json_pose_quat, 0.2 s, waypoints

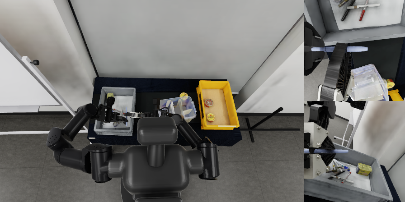R 425 183 220, 29 83 -47, 29 -55 -79, 9. L 373 189 208, 9 -53 -85, -17 -84 51, 8. Camera -124 36 1492, 46 -3 -89, -2 -100 2
{"right": {"position": [0.425, 0.183, 0.220], "rotation": [0.473, -0.855, -0.059, -0.204], "gripper": 0.009}, "left": {"position": [0.373, 0.189, 0.208], "rotation": [0.270, 0.958, -0.072, 0.066], "gripper": 0.008}}

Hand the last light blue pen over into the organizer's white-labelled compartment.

{"right": {"position": [0.425, 0.185, 0.222], "rotation": [0.475, -0.854, -0.059, -0.204], "gripper": 0.000}, "left": {"position": [0.373, 0.190, 0.208], "gripper": 0.023}}
